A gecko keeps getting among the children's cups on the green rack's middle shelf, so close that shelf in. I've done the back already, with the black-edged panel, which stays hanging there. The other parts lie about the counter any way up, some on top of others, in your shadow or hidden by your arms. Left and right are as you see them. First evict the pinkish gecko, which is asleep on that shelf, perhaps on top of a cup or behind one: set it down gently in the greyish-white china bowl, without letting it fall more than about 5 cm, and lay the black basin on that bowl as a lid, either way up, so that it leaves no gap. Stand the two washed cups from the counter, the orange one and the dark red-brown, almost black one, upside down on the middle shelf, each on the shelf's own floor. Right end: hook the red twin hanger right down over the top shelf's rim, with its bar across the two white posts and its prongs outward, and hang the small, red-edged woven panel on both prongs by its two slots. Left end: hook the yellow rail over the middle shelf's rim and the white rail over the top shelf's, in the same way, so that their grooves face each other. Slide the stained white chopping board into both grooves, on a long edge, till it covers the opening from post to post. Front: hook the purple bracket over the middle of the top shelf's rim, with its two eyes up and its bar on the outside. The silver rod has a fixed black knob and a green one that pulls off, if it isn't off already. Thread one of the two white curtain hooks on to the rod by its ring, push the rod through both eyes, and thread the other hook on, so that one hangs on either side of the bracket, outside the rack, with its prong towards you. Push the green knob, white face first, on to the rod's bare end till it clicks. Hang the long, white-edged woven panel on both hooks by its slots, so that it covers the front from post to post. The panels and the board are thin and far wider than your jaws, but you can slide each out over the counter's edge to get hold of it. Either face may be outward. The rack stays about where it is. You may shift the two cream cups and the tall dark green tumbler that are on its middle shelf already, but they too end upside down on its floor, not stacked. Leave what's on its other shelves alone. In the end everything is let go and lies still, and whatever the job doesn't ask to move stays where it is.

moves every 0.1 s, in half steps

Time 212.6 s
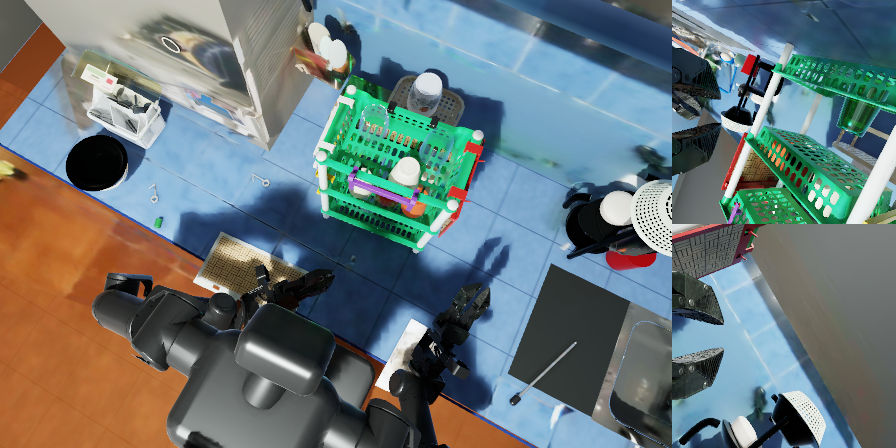C575 R596789287553457573581552471026e550783175 L499818299591492540477408533026e367776273

R475556397522494520500
R467552399519494517500e424506446
R460548399516492516500e409500434
R466548384514496517500
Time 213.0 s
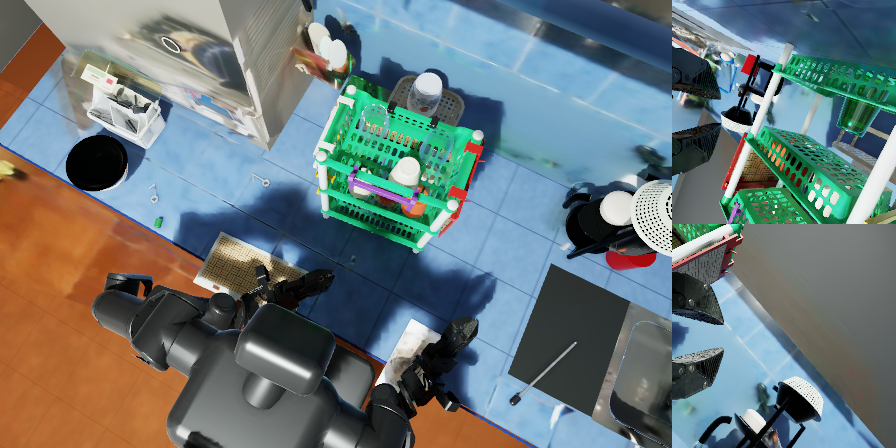C575 R589798267554452570576564485026e538783166 L499818299591492540477408533026e367776273

R460546390511494512500
R456544396509492513500
R455546397507490512500e432472446
R452544396506490511500e433470450
